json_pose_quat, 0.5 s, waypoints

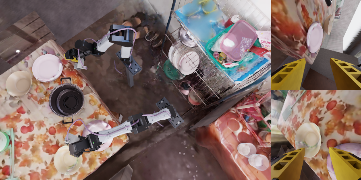R -604 -40 456, -62 25 -74, 73 52 -44, 59. L -319 452 444, -81 39 -44, -42 14 90, 59. Camera -256 -181 1683, 12 16 -98, 79 -61 0
{"right": {"position": [-0.604, -0.040, 0.456], "rotation": [0.353, -0.485, -0.798, 0.060], "gripper": 0.059}, "left": {"position": [-0.319, 0.452, 0.444], "rotation": [0.269, 0.471, -0.705, -0.457], "gripper": 0.059}}

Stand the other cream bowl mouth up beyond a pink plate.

{"right": {"position": [-0.597, -0.036, 0.466], "rotation": [0.356, -0.494, -0.792, 0.047], "gripper": 0.060}, "left": {"position": [-0.304, 0.441, 0.430], "rotation": [0.262, 0.481, -0.724, -0.419], "gripper": 0.060}}
